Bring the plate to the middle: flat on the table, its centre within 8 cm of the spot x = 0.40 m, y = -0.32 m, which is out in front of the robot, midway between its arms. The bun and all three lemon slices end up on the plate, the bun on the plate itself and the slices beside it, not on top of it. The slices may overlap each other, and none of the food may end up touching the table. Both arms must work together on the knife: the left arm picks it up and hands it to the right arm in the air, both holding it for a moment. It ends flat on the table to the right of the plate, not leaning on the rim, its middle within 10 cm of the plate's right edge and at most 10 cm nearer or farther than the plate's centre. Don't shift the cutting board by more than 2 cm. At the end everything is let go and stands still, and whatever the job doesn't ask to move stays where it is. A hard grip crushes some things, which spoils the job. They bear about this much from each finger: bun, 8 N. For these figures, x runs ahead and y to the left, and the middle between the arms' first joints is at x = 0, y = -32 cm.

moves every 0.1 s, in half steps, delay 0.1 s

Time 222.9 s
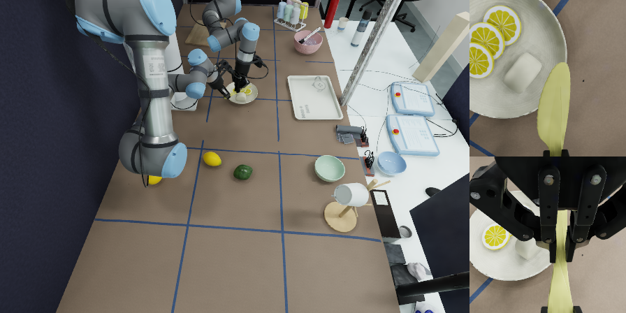C554 R491714503537589526557500418028 L504713511481597487559500419014

L500496500500500500531
L500496500500500498531
R500512500 L502486502500500498526
R500524500 L507476505500500500509
R500532500500510500490 L510470513
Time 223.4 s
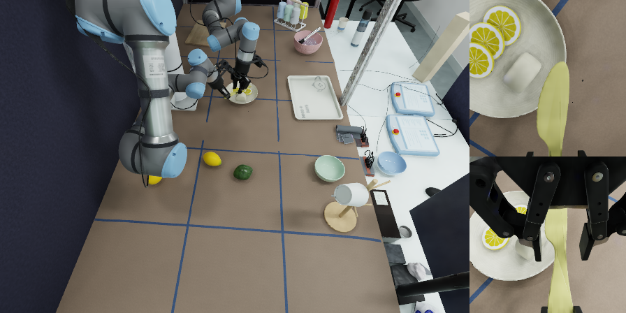C554 R491715503537589526558500418028 L504712511482597487559500419045

R502536500500520500490 L512466519
R502538502500528500490 L513464523
R502530502500528500490 L510472521
R502530502500530500490 L511474525
R502530502498532500490 L513474527
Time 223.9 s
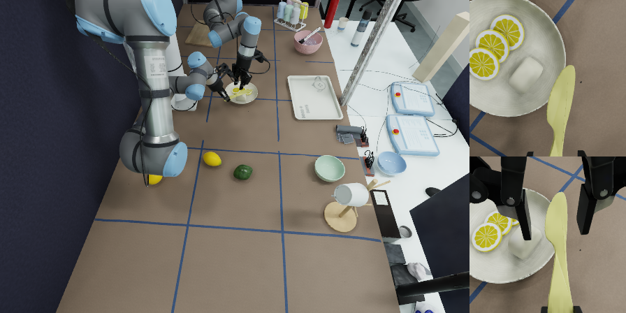C554 R491720503540589522548500412028 L506707514481597486559500419045

R502532502498536500490 L514470531
R502528502498530500490 L511476527
R502528502500532500490 L513474527
R502530502500532500490 L513474527
R502532502500536500490 L513472529
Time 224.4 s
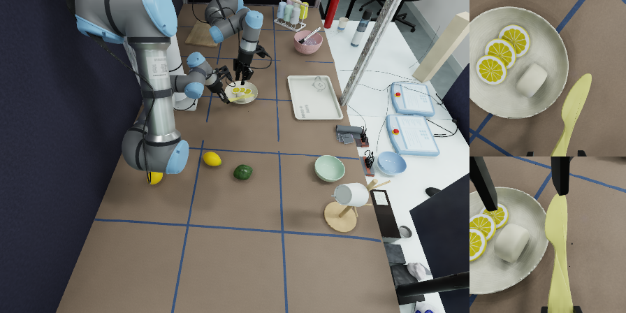C554 R492724503543589515533500406028 L508702517481597486559500419045

R500528502500530500490 L511476525
R500528502500532500490 L511476527
R500530502500532500490 L511474527
R502532502500536500490 L514472531
R502526502500530498490 L511476525
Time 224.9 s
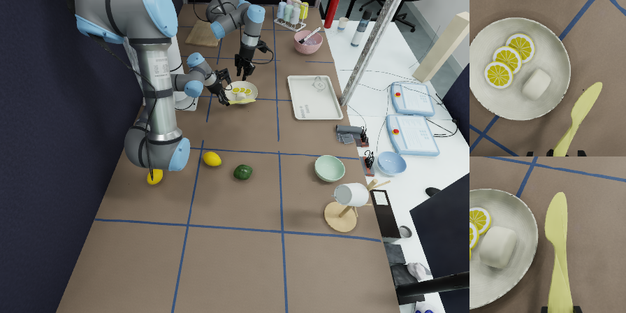C554 R492728503544589508516500401028 L510698521481597486558500419045

R502532502500536498490 L508484519
R502536502498540498490 L506492513
R502532502498538500490 L503498508
R502536502498528500490 L501500506
R500540500500518500490 L500502504
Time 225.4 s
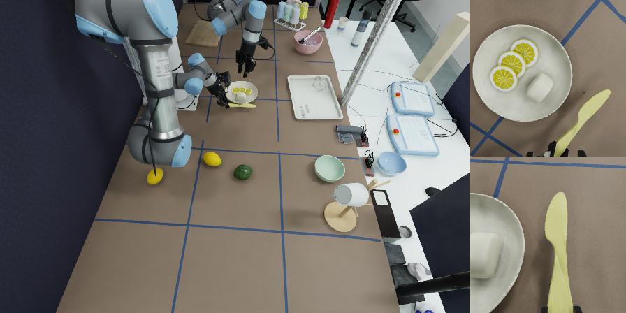C554 R492733504545589499497500400028 L511696523481597486559500419045

R500544500500510500490
R500548500
R500548502
R502538502
R502530500
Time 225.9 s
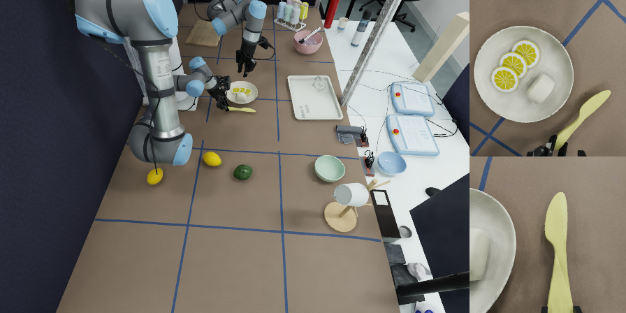C554 R492740504545589497493500400028 L511696524481597487559500419045

R502522500
R502514500
R500508500
R500504500500500500518
R500502502500500500518
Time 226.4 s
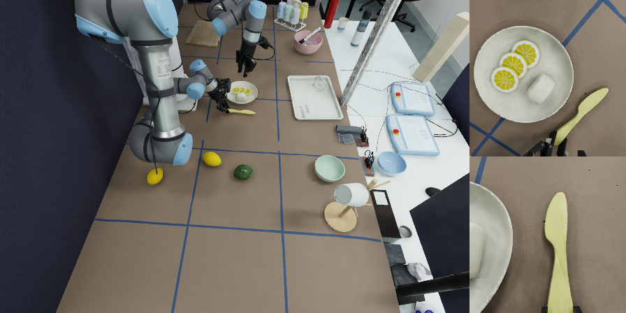C554 R492742504545589497493500400028 L511696524481597487559500419045

R500498502500500500518
R500496502500500500518
R498486500500500500518
R496480500
R492472501
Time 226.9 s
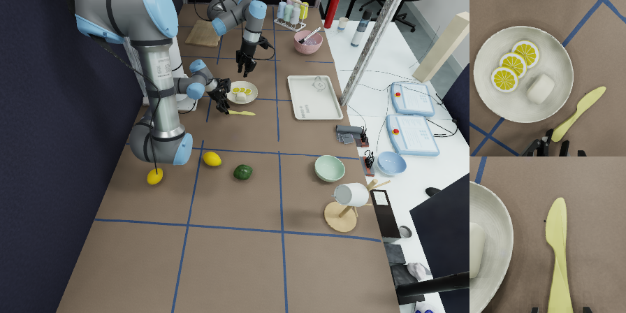C554 R492742504545589497493500400045 L511696524481597487559500419045

R492470499
R490472499
R492474497
R492476499
R492478499
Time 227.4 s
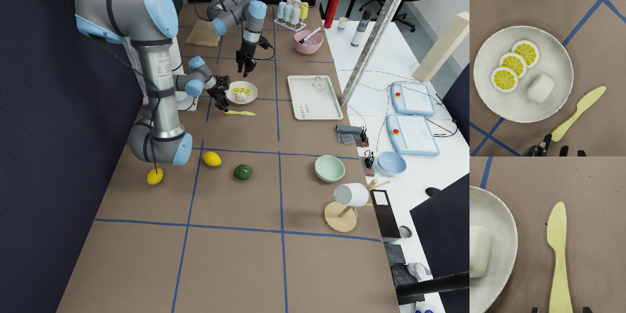C554 R491738504545589497493500400045 L511696523481597487559500419045

R494478499
R494480499
R494482497
R496484496
R496486496
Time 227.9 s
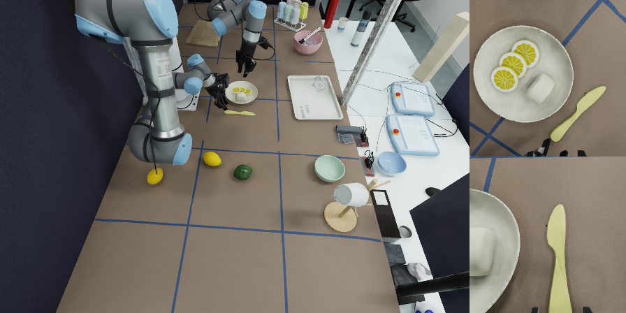C554 R490735504545589497493500400045 L511696523481597487559500419045

R496488498
R496488498
R496490498
R496490498
R498490498
